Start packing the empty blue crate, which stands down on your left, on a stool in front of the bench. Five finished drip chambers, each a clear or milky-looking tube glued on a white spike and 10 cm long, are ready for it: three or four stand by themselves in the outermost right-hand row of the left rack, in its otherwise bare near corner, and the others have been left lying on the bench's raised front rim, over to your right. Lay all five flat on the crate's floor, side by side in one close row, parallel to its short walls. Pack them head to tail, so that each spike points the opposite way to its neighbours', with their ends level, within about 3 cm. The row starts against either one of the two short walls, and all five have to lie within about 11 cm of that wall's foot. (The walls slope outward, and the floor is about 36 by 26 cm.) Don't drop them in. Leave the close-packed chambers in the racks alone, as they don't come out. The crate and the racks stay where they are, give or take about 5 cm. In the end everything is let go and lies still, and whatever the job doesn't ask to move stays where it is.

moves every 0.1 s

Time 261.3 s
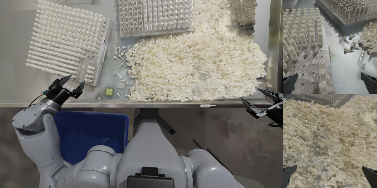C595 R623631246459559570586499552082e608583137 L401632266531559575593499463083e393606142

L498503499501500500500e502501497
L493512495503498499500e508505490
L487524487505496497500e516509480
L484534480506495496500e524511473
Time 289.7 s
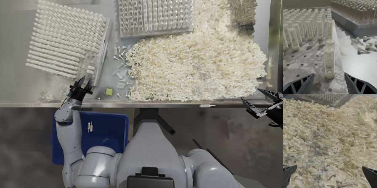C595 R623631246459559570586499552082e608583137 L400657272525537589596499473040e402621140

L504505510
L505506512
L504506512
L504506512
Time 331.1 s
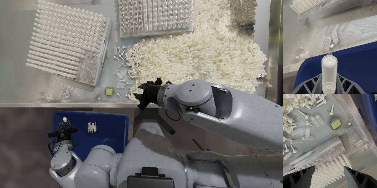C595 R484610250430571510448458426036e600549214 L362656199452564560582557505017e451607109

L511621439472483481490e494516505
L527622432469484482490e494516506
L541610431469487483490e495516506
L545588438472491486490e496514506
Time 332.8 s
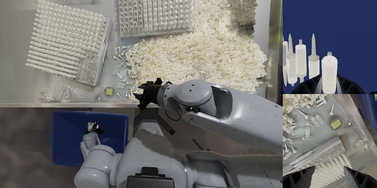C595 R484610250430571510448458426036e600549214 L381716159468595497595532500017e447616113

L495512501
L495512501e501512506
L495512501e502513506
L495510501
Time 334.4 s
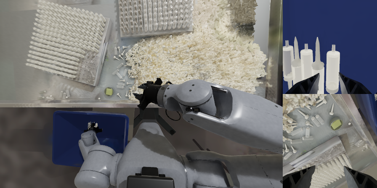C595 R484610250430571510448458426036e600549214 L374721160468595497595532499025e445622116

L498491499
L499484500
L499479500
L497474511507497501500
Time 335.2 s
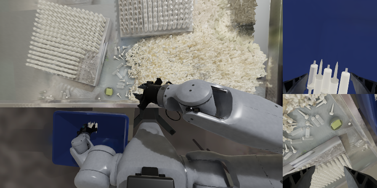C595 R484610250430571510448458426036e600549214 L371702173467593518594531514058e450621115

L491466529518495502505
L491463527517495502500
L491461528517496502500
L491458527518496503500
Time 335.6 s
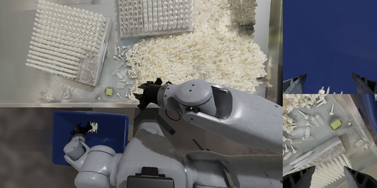C595 R484610250430571510448458426036e600549214 L368688185464585539592527527060e455625117

L491456525518495503500e513512509
L492453523517495503500
L492451523517496504500
L493450521518496504500
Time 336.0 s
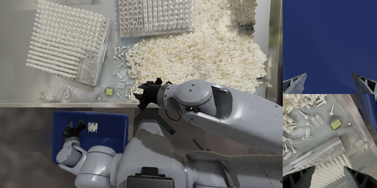C595 R484610250430571510448458426036e600549214 L366671194458573554590524537060e459629121

L494449520518496503500e506503503
L495448518517497504500e503500500
L496448514515497504500
L497469507509498502500
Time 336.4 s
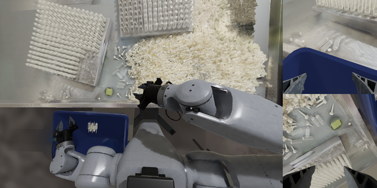C595 R484610250430571510448458426036e600549214 L364649203453554569587516546060e461631122

L498490501503499501500
hold
hold
hold
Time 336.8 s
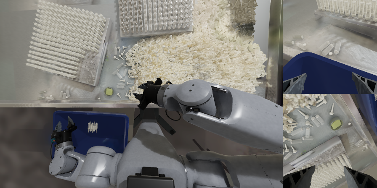C595 R484610250430571510448458426036e600549214 L364648203452553570587516547060e461631123

hold
hold
hold
hold
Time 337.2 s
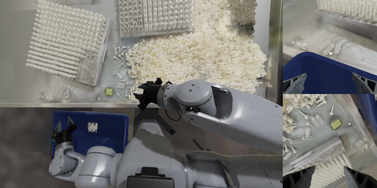C595 R484610250430571510448458426036e600549214 L364648203452553570587516547060e461631123

hold
hold
hold
hold
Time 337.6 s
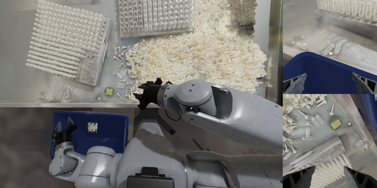C595 R484610250430571510448458426036e600549214 L364648203452553570587516547060e461631123

done
